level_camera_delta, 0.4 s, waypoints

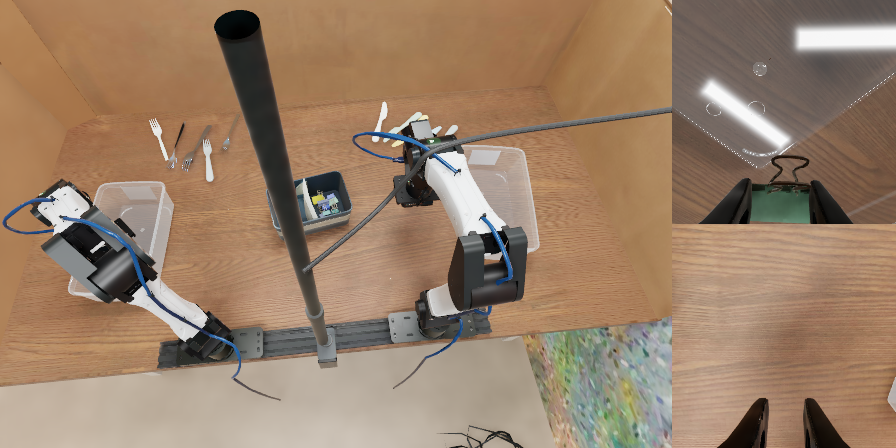R 164 801 474, -1 99 16, 100 0 10, 19. L -525 862 360, 6 100 -7, 68 1 73, 30. Camera 965, -2 89 46, 100 2 0

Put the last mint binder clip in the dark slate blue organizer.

R500500500500499500501 L502472502512501511496
